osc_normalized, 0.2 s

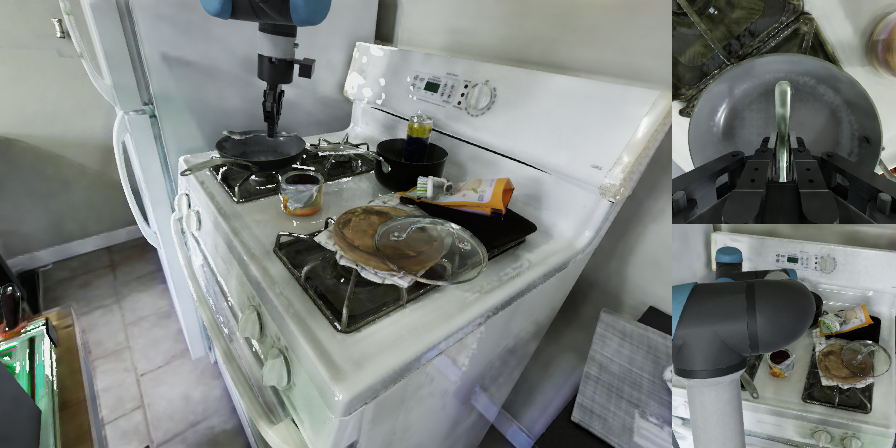R 561 354 115, -9 7 -99, -58 -82 0, 9. Camera 256 -346 350, 49 68 -54, 83 -55 5

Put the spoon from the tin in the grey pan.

[-0.003, 0.002, -0.073, 0.000, 0.000, 0.000, 1.00]
